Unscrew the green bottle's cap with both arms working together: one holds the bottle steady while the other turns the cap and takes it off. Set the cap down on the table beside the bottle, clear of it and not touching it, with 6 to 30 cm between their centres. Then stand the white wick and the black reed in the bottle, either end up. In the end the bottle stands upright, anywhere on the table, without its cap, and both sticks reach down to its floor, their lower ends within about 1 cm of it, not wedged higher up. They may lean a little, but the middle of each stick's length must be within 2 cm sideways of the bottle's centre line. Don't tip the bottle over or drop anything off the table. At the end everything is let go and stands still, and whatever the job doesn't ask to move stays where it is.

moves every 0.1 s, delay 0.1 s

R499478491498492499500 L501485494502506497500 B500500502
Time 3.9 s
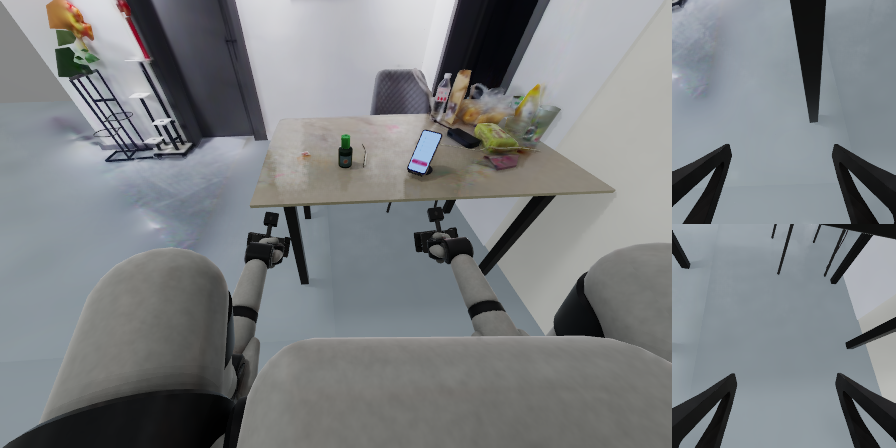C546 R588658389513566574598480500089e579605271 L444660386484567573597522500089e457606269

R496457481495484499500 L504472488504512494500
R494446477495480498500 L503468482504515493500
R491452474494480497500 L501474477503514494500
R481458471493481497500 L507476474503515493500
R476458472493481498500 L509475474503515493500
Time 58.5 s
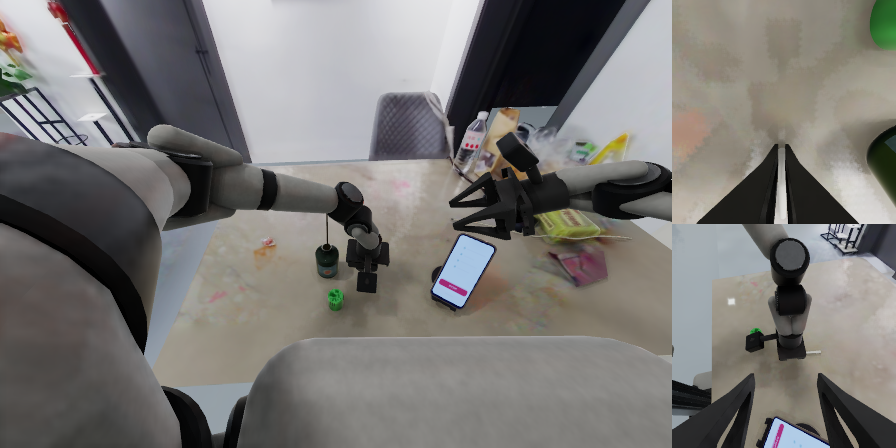C546 R552572321418553520523499597056e610507232 L521637332501600499401501513006e452538302

L498470490498487498494
L493477492498482498494
L492483485497482497494
L492486481496482497494
L493487479496482497494
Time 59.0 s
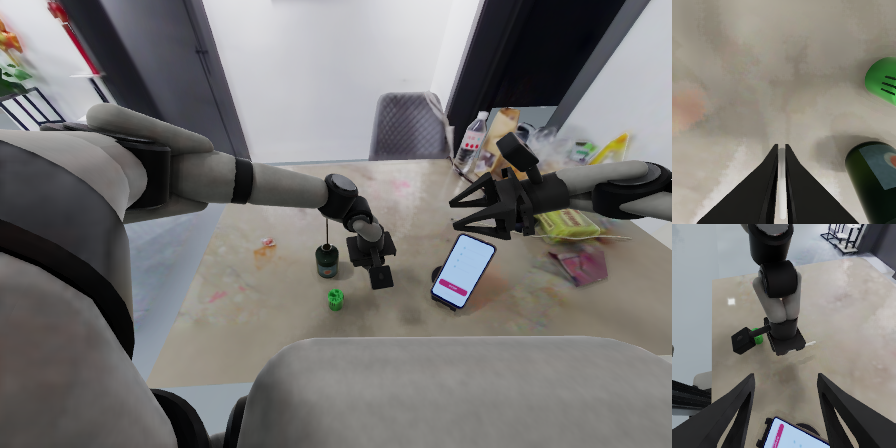C546 R552572321418553520523499597056e610507232 L522625327510599496401509486006e444532298

L493490477495482496494
L495489476496482494494
L497488478496482493494
L498487477496482492494
L498487478496482492494
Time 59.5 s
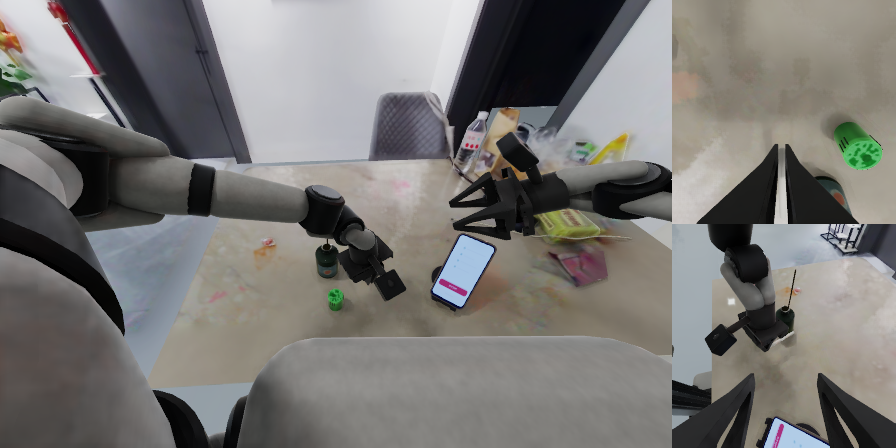C546 R552572321418553520523499597056e610507232 L519620315520598492412514454006e435528290

L497487476496483491494
L498486477496483491494
L496485477495483490494
L495485477495483490494
L491483480496482490494
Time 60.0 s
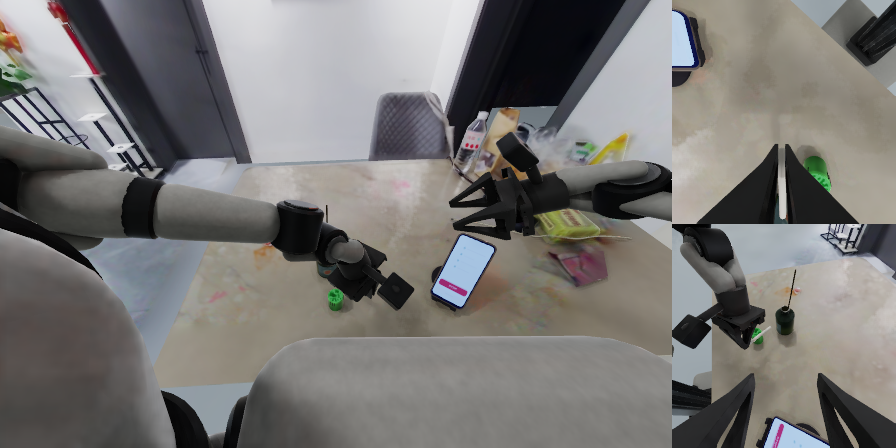C546 R552572321418553520523499597056e610507232 L518613303536593492433520428006e426525280

L489480482496483489494
L484478490496483488494
L482477497495483487494e489475454
L481478505496484487494e494475457
L479477516498485488494
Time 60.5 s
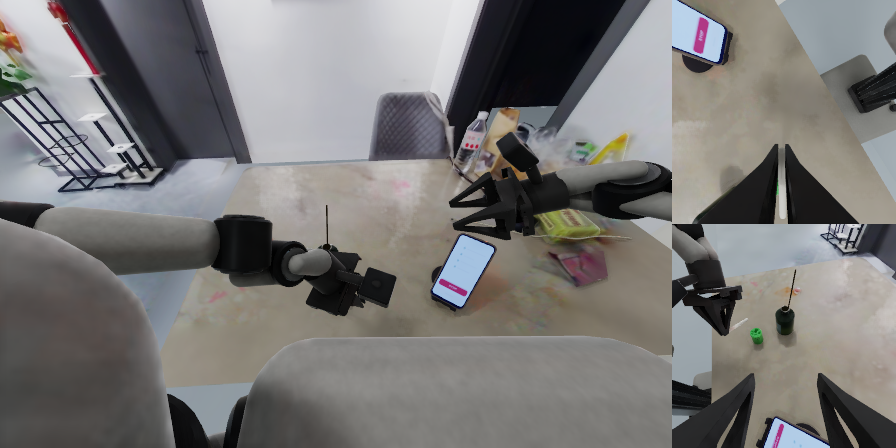C546 R552572321418553520523499597056e610507232 L511604295556583494460520410006e417518261

L477480523498484487494
L478482523497485486494
L479485524497485485494
L479486524497486485494
L480487525498487485494
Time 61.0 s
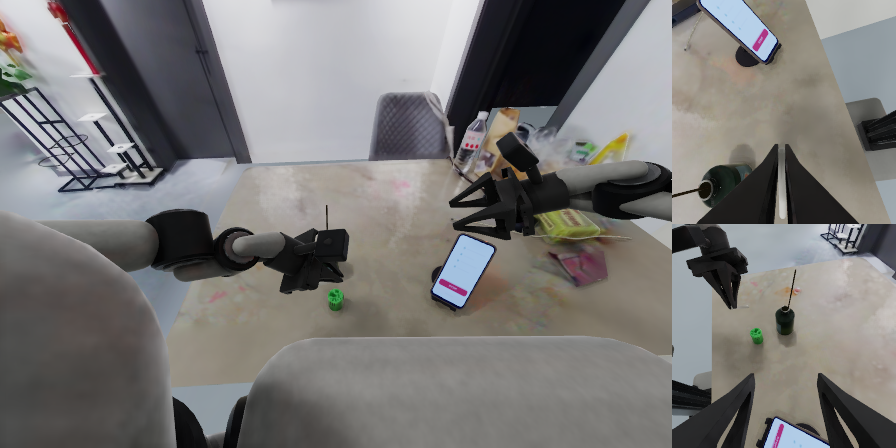C546 R552572321418553520523499597056e610507232 L502595305574567504488519402006e416514248

L480487526498487484494
L481487525498488483494
L481488525498489483494
L481488524498490483494
L482488521499491483494
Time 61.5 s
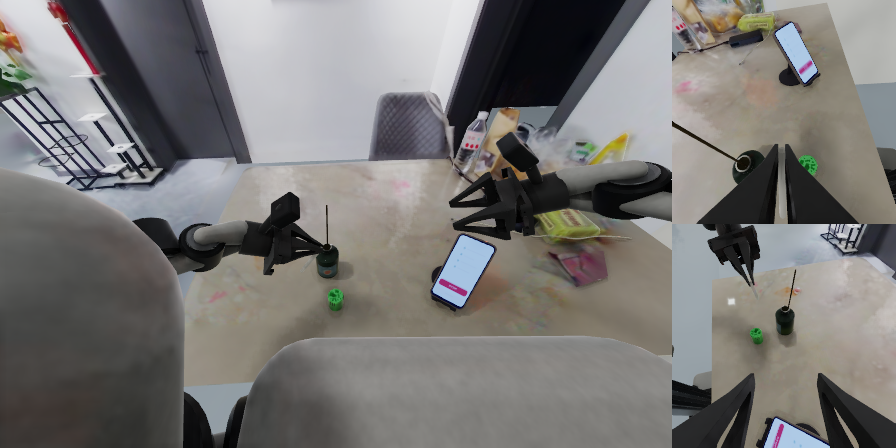C546 R552572321418553520523499597056e610507232 L492589318588543519514513402006e414516248

L485488520499493482494
L487489521499495482494
L499492520500496482494
L511495516500497483494
L513497510500498488494
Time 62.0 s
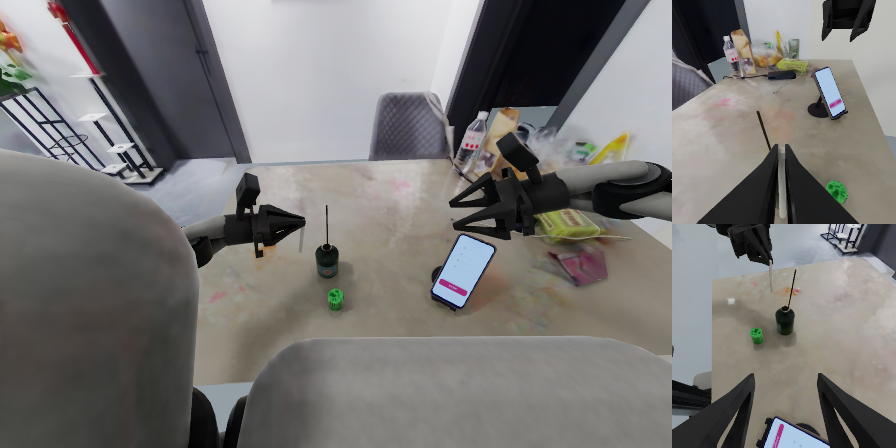C546 R552572321418553520523499597056e610507232 L486583330594515532531505405006e413522253

L511498508501499494494
L510498507501499497494
L510498507501498497494
L508499506501498498494
L507499505
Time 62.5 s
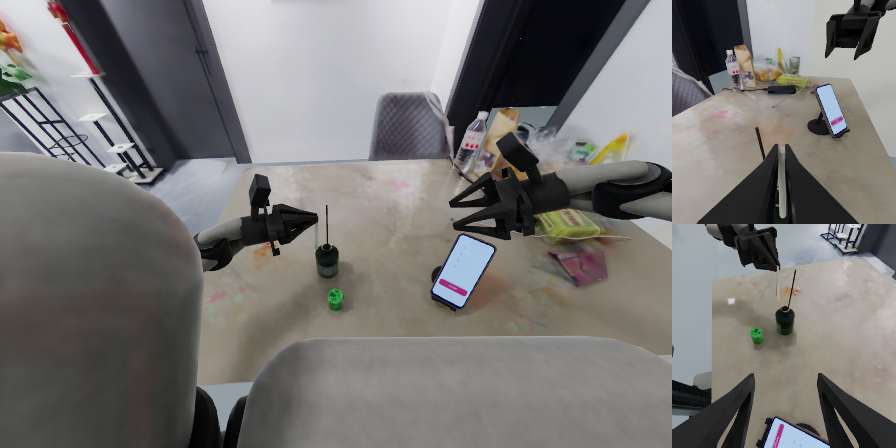C546 R552572321418553520523499597056e610507232 L491583333594506532532501405006e413527259

L507498505501499499494
L507499504
L507500504501499499494
L504500503
L501499502
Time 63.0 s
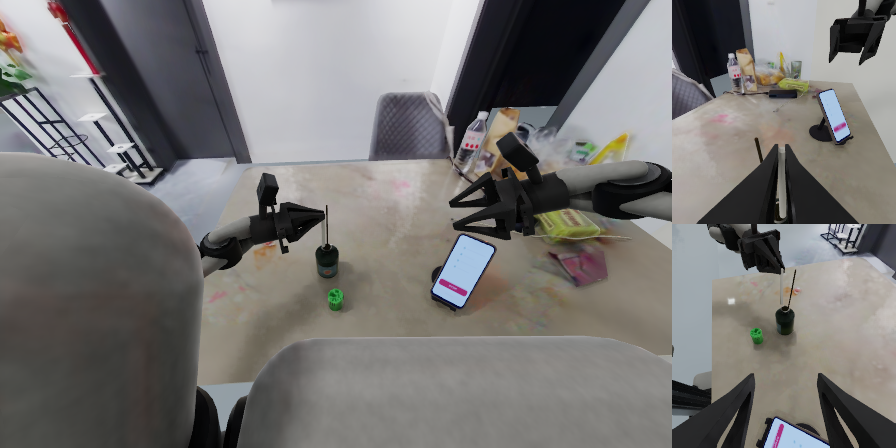C546 R552572321418553520523499597056e610507232 L495583334594504533533501406006e413529261

L499499502
L499499502
L499499502
L499499502
hold
hold
